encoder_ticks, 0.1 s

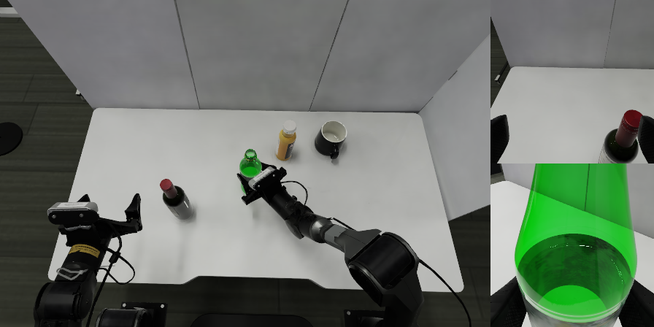R joints 41 119 -55 0 -40 -2, 402 32 134, 72 62 -29, 65 -76 0, 60. L joints 1 35 -40 5 35 -5, 238 318 330, 88 7 -46, 7 -100 -2, 100. Camera 56 21 942, 42 3 -91, 4 -100 -1
2517,3400,1427,2052,1596,2025,60,2058,2448,1596,2103,2448,1992,100

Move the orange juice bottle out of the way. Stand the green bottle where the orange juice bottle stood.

2518,3416,1436,2052,1577,2024,99,2056,2448,1589,2103,2451,1993,101
